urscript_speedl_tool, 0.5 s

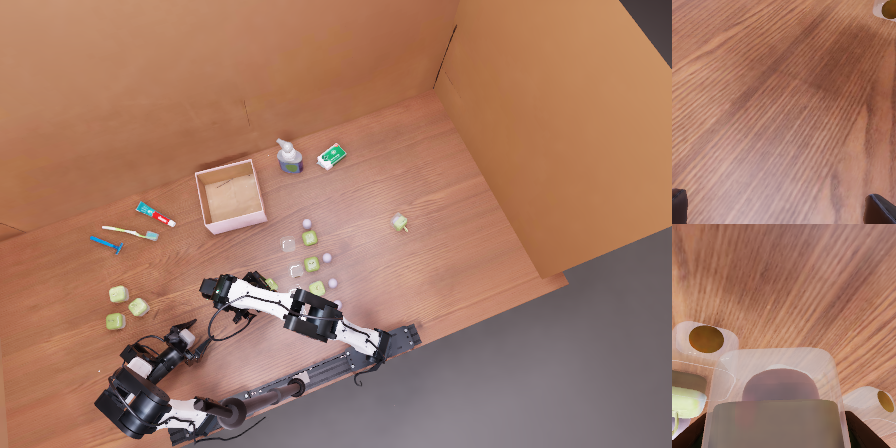R -201 1342 220, 32 90 29, -69 1 72, 46. L -400 1378 97, 60 41 69, 76 -1 -65, 70. Camera 1429, 0 95 30, 100 0 0

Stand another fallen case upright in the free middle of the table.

speedl(in_tool([0.035, 0.003, 0.038, -0.03, -0.07, -0.10]), a=5) # right
rq_move(137) # right
speedl(in_tool([0.000, 0.000, 0.000, 0.00, 0.00, 0.00]), a=5) # left
rq_move(58) # left
